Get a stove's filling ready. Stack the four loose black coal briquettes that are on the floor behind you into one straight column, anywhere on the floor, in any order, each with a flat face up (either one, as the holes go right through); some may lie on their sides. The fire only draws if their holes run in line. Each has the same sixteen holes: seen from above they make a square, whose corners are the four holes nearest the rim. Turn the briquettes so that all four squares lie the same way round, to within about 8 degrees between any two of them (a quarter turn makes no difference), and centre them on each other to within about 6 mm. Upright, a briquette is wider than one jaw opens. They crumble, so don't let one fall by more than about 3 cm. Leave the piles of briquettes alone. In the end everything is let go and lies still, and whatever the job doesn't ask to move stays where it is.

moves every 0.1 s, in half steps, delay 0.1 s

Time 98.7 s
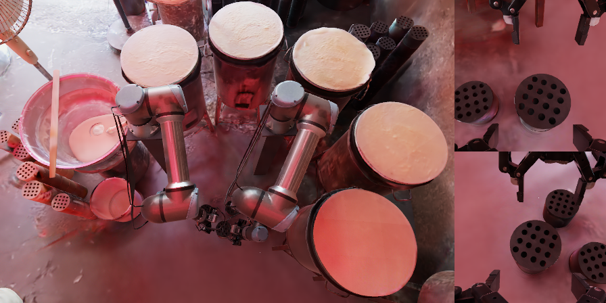C568 R510906284460591512527500596088 L487912302544589486471499404088

L584588692495506478500
L561566667495504480500
L541546624497502486500
L524528581497500490500
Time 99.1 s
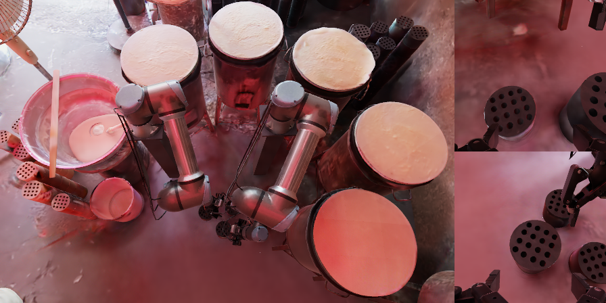C568 R510906284460591512527500596088 L497923324551585483469500405088

L512514545
L507504522
L505500510
L502498502
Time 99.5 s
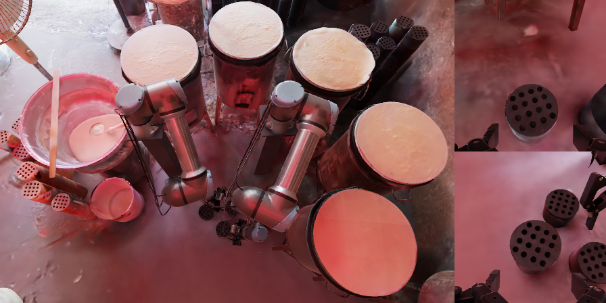C568 R510906284460591512527500596088 L498924329552583483469500405088

L502498500
hold
R507520518500502502500
R524568567503504510500
R543626634505506518500
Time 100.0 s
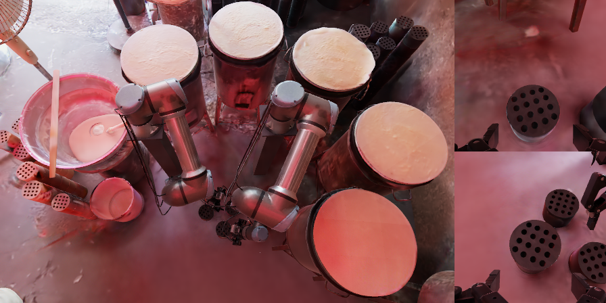C568 R511907286460591512527500596088 L498924329553583482469500405088

R565668701507506526500
R556642675507506522500
R561638695507504524500
R551608667505504520500
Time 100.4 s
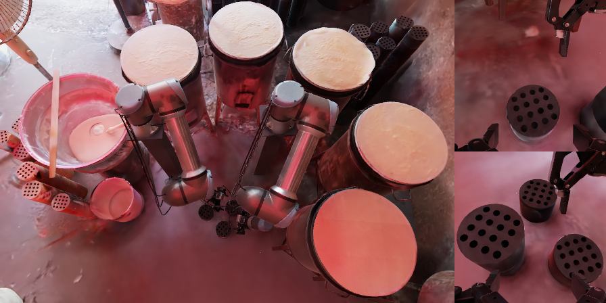C568 R517925306452586516530499595088 L498924329553583482469500405088

R539576624503502514500
R524546581502502508500
R514524545
R507512522
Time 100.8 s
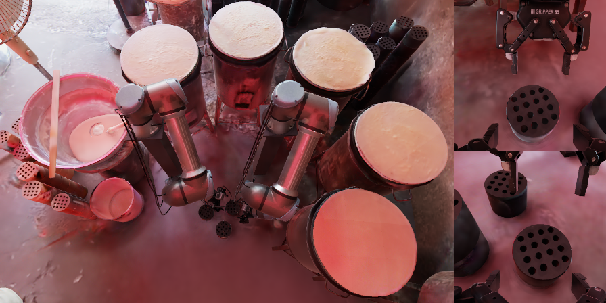C568 R521934320447583517531500595088 L498924329553583482469500405088

R503506510
R500502504
hold
hold
